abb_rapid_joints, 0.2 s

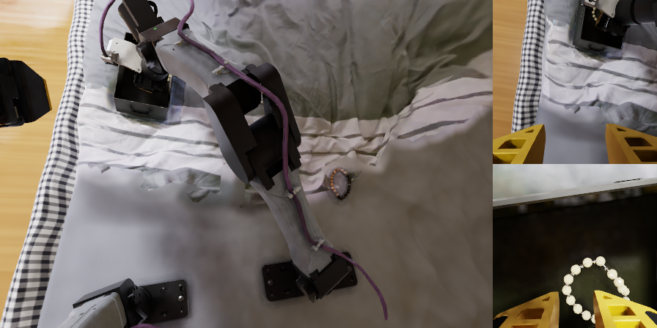R joints 29 143 121 -37 -9 -41, 515 135 42, 37 39 -84, 91 -35 24, 19. L joints 12 77 100 -84 7 11, 278 217 318, 50 -1 -87, -1 -100 1, 39. Camera 72 -4 591, 32 -12 -94, -15 -99 8
T_ROB_R: MoveAbsJ [28.9,142.8,121.2,-37.1,-9.4,-41.0], vmax, fine, tool0;
T_ROB_R: g_MoveTo 19.0;
T_ROB_L: MoveAbsJ [11.8,77.4,100.2,-83.9,6.8,10.7], vmax, fine, tool0;
T_ROB_L: g_MoveTo 38.9;

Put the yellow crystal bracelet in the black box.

T_ROB_R: MoveAbsJ [29.1,142.0,121.8,-36.0,-10.5,-40.8], vmax, fine, tool0;
T_ROB_R: g_MoveTo 23.2;
T_ROB_L: g_MoveTo 37.7;
